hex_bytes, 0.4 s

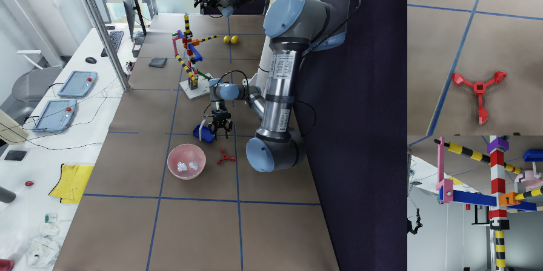R -38 538 1340, -50 22 -84, 86 -1 -51, 44. L 85 939 648, 11 83 -56, -98 0 -19, 59. Camera 1016, -1 82 58, 100 2 0

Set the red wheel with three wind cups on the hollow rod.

7F58098018008008007E27FF80691A8008008007C2
